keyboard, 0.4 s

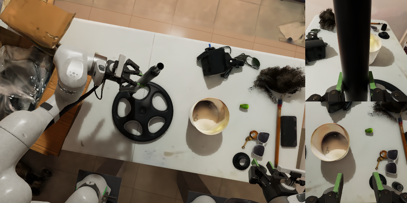R 396 776 -192, 9 86 50, 99 0 -17, 50. L -38 886 126, 90 37 -24, -20 -14 -97, 38. Camera 1194, 0 100 4, 100 0 0

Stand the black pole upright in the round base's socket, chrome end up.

R> x1 L> a8 r9 s47 k3 e1 l10 x37
